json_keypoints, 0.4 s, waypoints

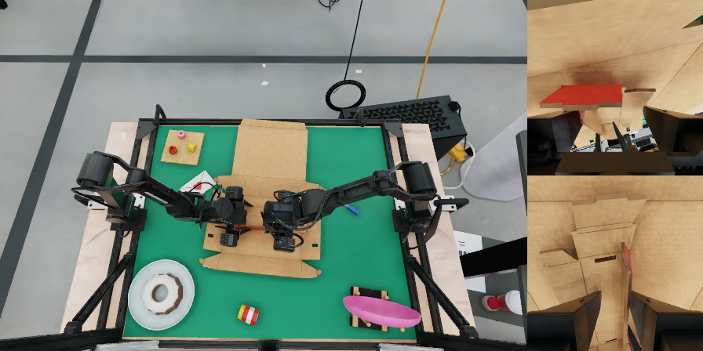R -28 -26 28, 3 36 -93, -100 9 0, 27. L -2 69 24, 12 -72 -68, 96 -9 26, 73. Camera -284 9 1012, 40 1 -91, 1 -100 -1
{"right": {"points": [-31.9, -69.5, 139.3, -4.7, -28.0, 27.5, -51.9, -23.7, 27.7]}, "left": {"points": [-16.0, 155.8, 105.5, 42.9, 65.1, 35.8, -46.1, 73.2, 11.6]}}

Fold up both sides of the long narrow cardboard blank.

{"right": {"points": [-32.5, -68.7, 133.0, -4.9, -27.4, 21.1, -52.5, -23.0, 21.2]}, "left": {"points": [-15.5, 156.7, 103.9, 37.9, 66.8, 32.3, -41.0, 74.1, 11.2]}}
